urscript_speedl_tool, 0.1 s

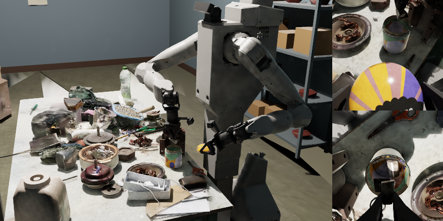R 41 756 1676, 9 100 -2, -25 0 -97, 13. L 189 750 1545, -70 57 43, 53 -1 85, 87. Camera 912, 0 34 94, 100 0 0

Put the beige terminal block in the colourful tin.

speedl(in_tool([0.003, -0.004, 0.133, 0.06, -0.01, 0.00]), a=5) # right
rq_move(255) # right
speedl(in_tool([0.000, 0.000, 0.000, 0.00, 0.00, 0.00]), a=5) # left
rq_move(125) # left
